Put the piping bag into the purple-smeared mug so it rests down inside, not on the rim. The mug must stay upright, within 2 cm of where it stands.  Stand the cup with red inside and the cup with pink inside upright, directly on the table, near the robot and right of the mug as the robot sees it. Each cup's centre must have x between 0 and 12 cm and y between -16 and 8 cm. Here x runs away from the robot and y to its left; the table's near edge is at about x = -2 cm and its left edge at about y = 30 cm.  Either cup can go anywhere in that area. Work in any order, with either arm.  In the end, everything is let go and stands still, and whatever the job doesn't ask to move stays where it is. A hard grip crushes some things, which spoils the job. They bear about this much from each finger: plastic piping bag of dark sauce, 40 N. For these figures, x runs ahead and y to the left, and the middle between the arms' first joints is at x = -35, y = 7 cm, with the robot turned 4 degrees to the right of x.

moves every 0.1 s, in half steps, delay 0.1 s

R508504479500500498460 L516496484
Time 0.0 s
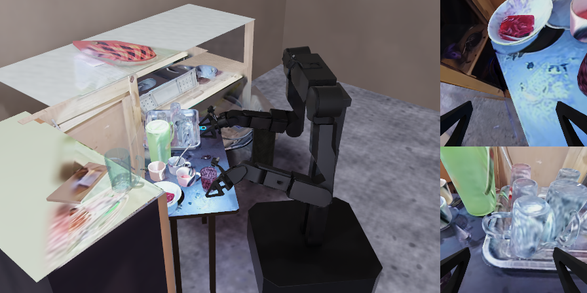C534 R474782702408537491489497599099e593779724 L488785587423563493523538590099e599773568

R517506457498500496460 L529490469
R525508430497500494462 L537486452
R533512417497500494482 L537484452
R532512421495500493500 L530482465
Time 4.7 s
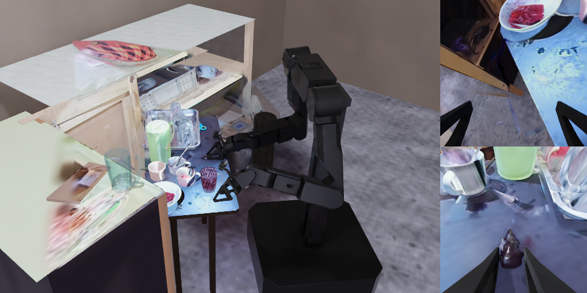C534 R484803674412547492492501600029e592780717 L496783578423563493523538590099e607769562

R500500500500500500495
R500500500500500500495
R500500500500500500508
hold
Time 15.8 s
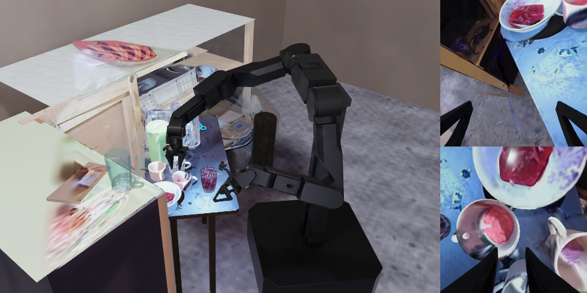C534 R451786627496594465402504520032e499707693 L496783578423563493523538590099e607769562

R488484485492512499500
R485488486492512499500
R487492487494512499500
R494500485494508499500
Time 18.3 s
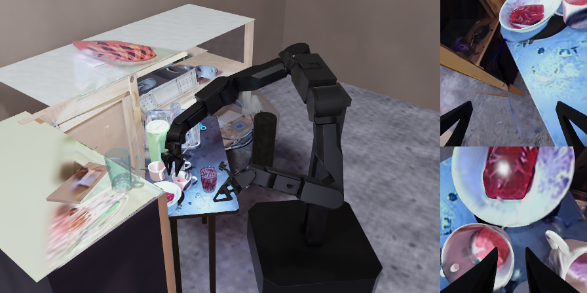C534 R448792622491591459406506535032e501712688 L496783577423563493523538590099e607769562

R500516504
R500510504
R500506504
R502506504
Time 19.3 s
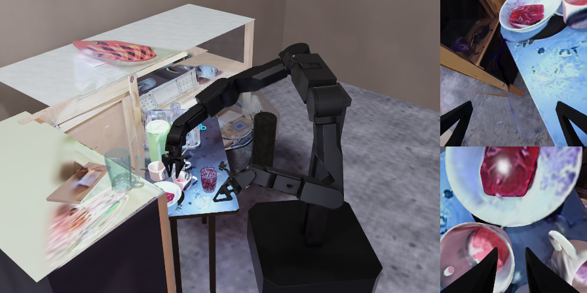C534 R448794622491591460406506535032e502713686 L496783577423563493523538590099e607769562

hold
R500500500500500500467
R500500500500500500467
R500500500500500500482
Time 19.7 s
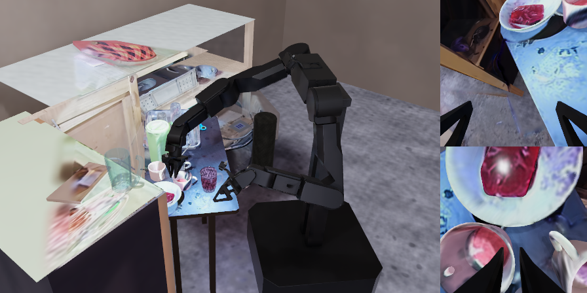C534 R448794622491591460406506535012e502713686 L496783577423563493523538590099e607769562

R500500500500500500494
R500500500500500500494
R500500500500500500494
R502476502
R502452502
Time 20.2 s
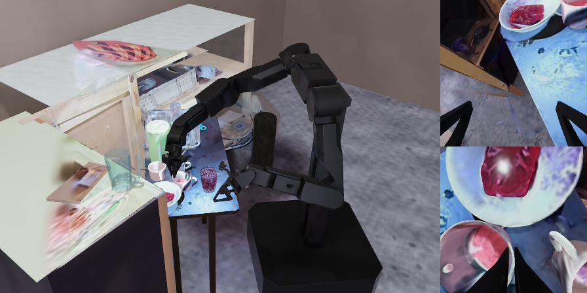C534 R448794622490592461407505535006e502712688 L496783577423563493523538590099e607769562

R518420516496502500494
R519390532494506501494
R543384549492500501494
R559400554492500503494e501472643
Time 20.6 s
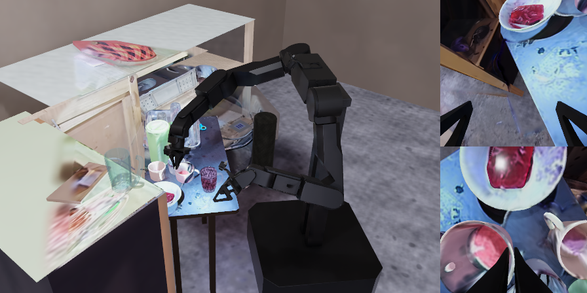C534 R451783628489592464409505540006e499708703 L496783577423563493523538590099e607769562

R571432550492498499494e511490624
R561450547492498501494
R555468550
R537476534
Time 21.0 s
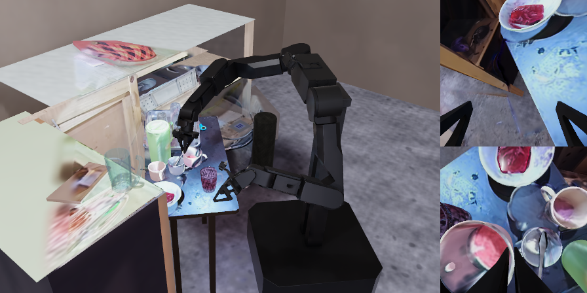C534 R461771639487592462410504542006e500704724 L496783577423563493523538590099e607769562

R528482541498502500494
R529486553
R541486567496502500494
R523490553e524508561
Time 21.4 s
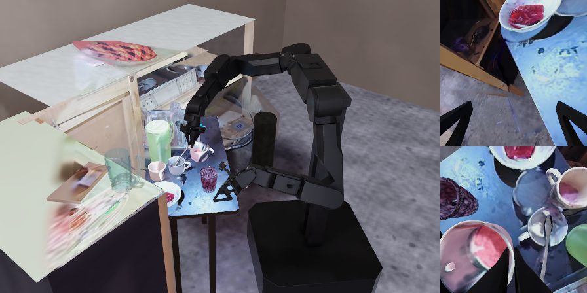C534 R467770648487591462410505543006e503704735 L496783577423563493523538590099e607769562

R521496548498504502494e525512553
R525502547
R533506564496502500494
R514504556
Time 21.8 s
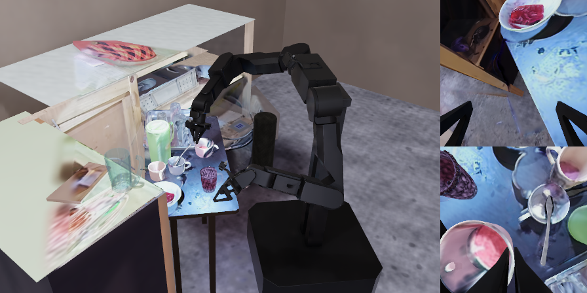C534 R472772658486591462411505545006e508705745 L496783577423563493523538590099e607769562

R513514550500504500494
R517522544498504502494
R526534561
R514524556
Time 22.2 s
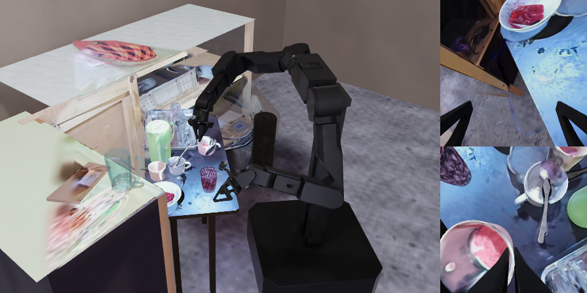C534 R475776667484591461412506548006e512707753 L496783577423563493523538590099e607769562

R506530543502506500495e523518529
R505536527e520526518
R507540527496506500494
R498534536500508500495
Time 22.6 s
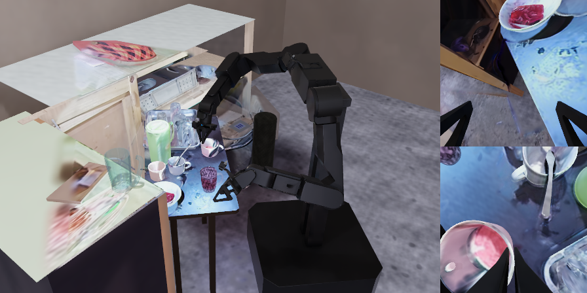C534 R479784673485591461413506548006e517711758 L496783577423563493523538590099e607769562

R490518535502506500495
R487514525
R490516515
R491516513500504502495
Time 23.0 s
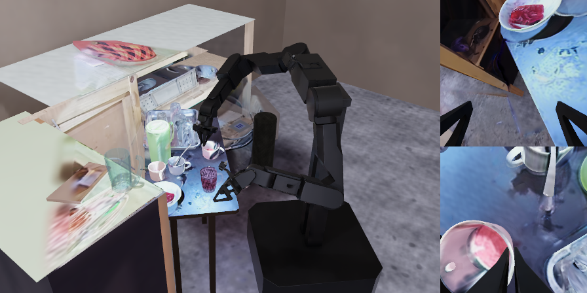C534 R478789677484591462414506550006e518713759 L496783577423563493523538590099e607769562

R495516510
R495514510
R493512509
R493512507
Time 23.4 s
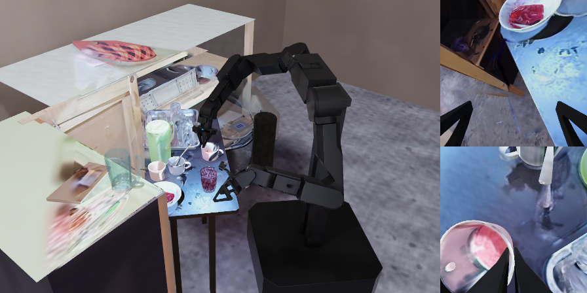C534 R478792678483591462415506552006e519714759 L496783577423563493523538590099e607769562

R496512504
R496506502
R496504502
R498504502
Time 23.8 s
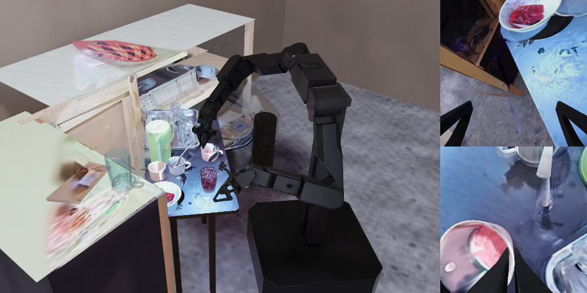C534 R478793679483591462414506551006e519715759 L496783577423563493523538590099e607769562

R498504502
R498504502
R498504502
R498504502
R498504502
R498504500500502500529
R500502500500500500529
R502478498500498500523
R498452500500498502505
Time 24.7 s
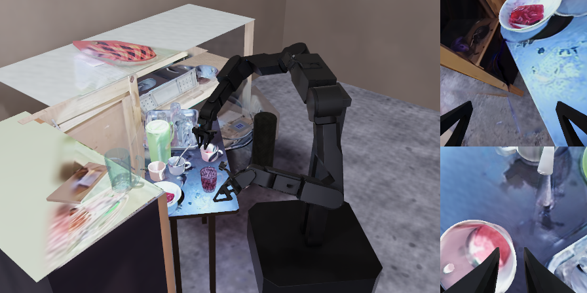C534 R478794679483591462415506552030e519715759 L496783577423563493523538590099e607769562

R499426476
R497410455
R493426433495498506500
R495452417495496506500
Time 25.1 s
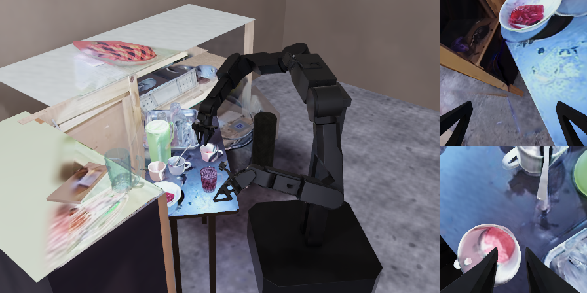C534 R478785675483592464415504553033e517713757 L496783577423563493523538590099e607769562

R499468409498494504500e469518447
R489470416e472516445
R474474423
R471486435500502502500
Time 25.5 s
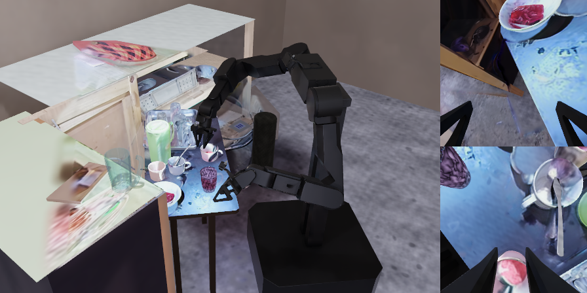C534 R477780659482591463413503550033e511714747 L496783577423563493523538590099e607769562

R458486441502502504500
R450484440
R444484444501502506500
R439488451
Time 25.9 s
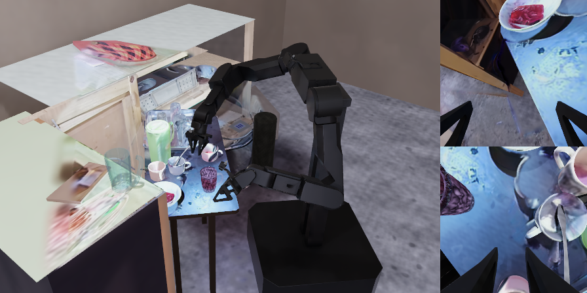C534 R471779646481591463413502550033e506716735 L496783577423563493523538590099e607769562

R432488457502502504500
R425488464504504504500
R421488470502504504500e486492440
R418492473502504504500e488494438
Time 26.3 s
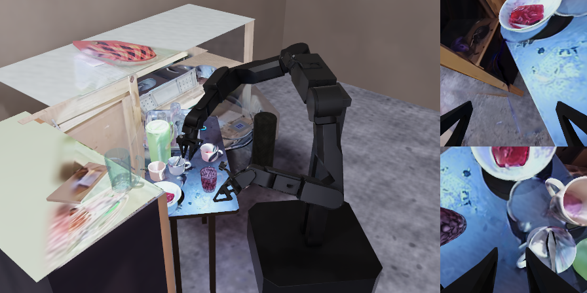C534 R461779636480591464412500548033e502714722 L496783577423563493523538590099e607769562

R414494479502506504500
R417498487502506504500
R420490496502506504500
R429492505502506504500
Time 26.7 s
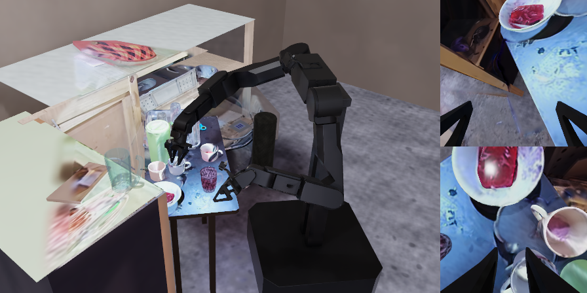C534 R448781630479591465412499547033e500714709 L496783577423563493523538590099e607769562

R441492506502506504500
R455494507502506502500
R465498504
R475502505
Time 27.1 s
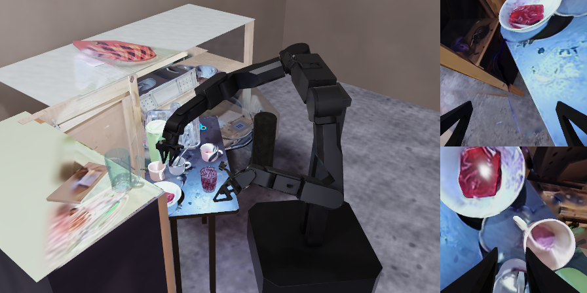C534 R440782629478591465413498549033e500712701 L496783577423563493523538590099e607769562

R479504506
R483504506
R485504505
R486504503
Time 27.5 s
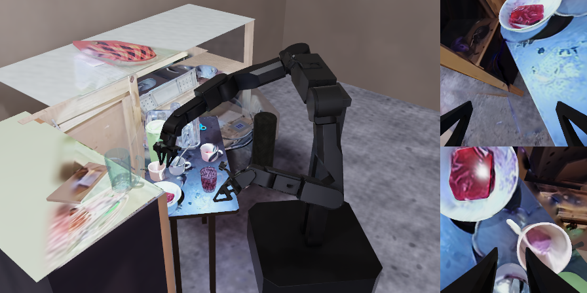C534 R437784630477591465413497550033e500711697 L496783577423563493523538590099e607769562

R486502503
R490498503
R494494503
R493492505
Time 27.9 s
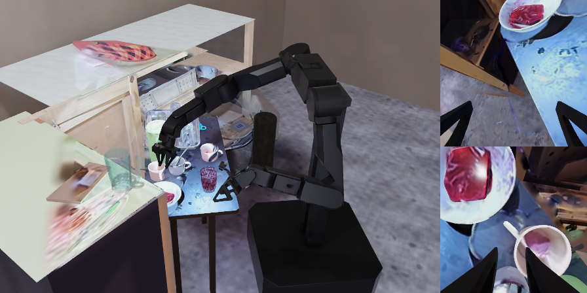C534 R436785629477591466413497550033e500711694 L496783577423563493523538590099e607769562

R494492503
R494492503
R494492503
R496496504
R498496504
R498498504
hold
R495506506502498502500
R491514509
R489522513
R493524505
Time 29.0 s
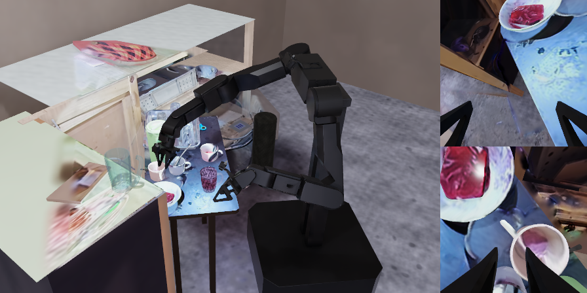C534 R435786631476591466413496549033e500711693 L496783577423563493523538590099e607769562

R500520496
R505514494
R506518499
R506520501
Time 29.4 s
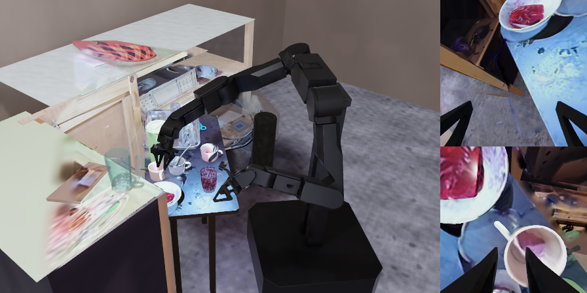C534 R434788631475591466413495549033e501712690 L496783577423563493523538590099e607769562

R506524499
R507522495
R507516495
R504510498
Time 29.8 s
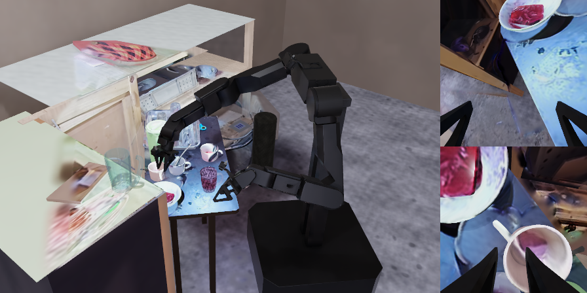C534 R434791631476591466413495549033e501713688 L496783577423563493523538590099e607769562

R504508500
R504508500
R504508498
R504508498
R504506498
R504502496
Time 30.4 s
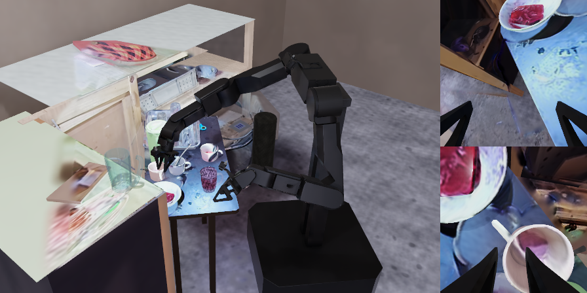C534 R434791632476591466413495550033e502713687 L496783577423563493523538590099e607769562

R502500496
hold
hold
R502500496
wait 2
R500500498500500500467
R500500498500500500467
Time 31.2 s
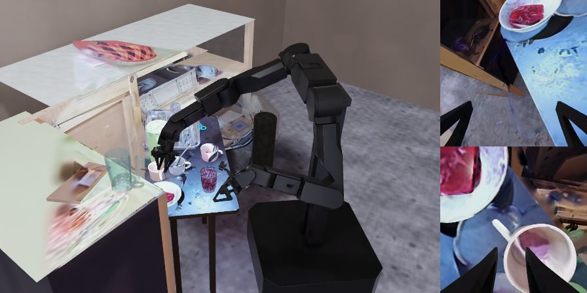C534 R434792632476591466413495550026e502713687 L496783577423563493523538590099e607769562

R500500498500500500480
R500500502500500500494
R500498502500500500494
R500500502500500500494
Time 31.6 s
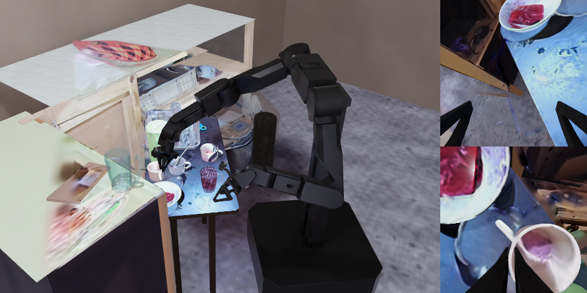C534 R434792631476591466413495549007e502713687 L496783577423563493523538590099e607769562

R500474502
R498452504
R498412502
R486376503
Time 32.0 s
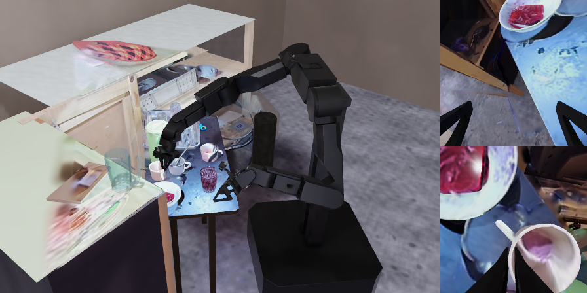C534 R437790631478592469413496549007e501712692 L496783577423563493523538590099e607769562

R503356494493498505494
R525362493493498505494
R559404494494494503494e499492588
R569434497494494501494e506508577
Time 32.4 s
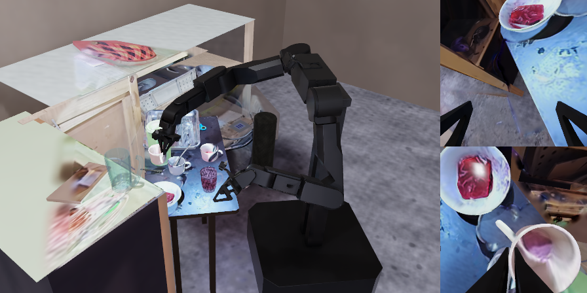C534 R438768633476592470414494551006e498705706 L496783577423563493523538590099e607769562

R573446496492494501494
R551472497496494500494
R552478501496494502494
R559484510
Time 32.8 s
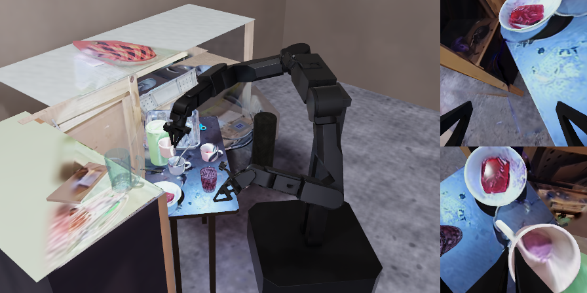C534 R450760633476591468413494550006e499707718 L496783577423563493523538590099e607769562

R579486514
R553490510
R552494505
R557504510
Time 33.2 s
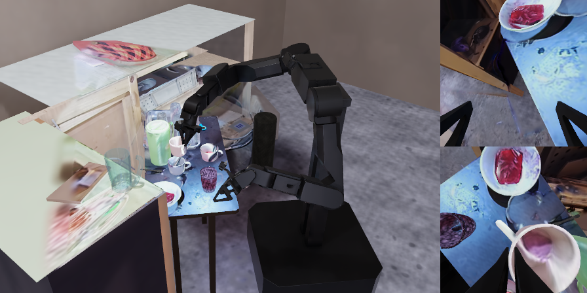C534 R461760635476591467413495549006e501709724 L496783577423563493523538590099e607769562

R573510516
R553510512
R549514509
R553522514
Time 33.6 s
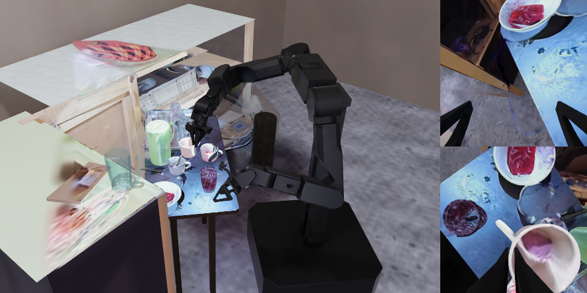C534 R472763636476591466413495549006e503714728 L496783577423563493523538590099e607769562

R567528517
R549522513
R543526509
R541534512
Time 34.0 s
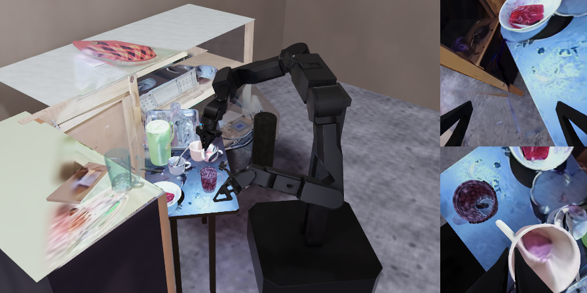C534 R483768638477591467413495549006e506719731 L496783577423563493523538590099e607769562

R553544516
R543538515
R531538511
R517538510
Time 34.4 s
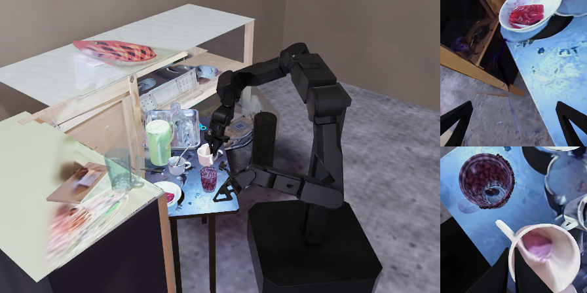C534 R491777639477591467413496549006e508725732 L496783577423563493523538590099e607769562

R521544512
R523546512e519534508
R513528511e515524508
R501520508500504498494
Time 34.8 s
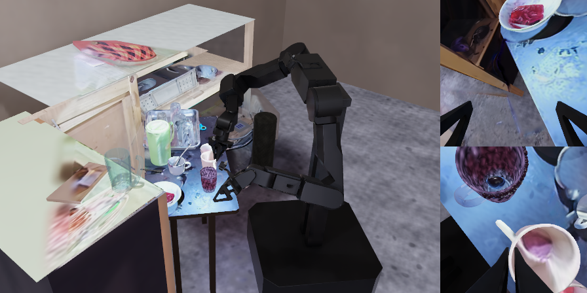C534 R496785640477591466413495548006e511729732 L496783577423563493523538590099e607769562

R489516509
R487516509
R489518509
R493518507
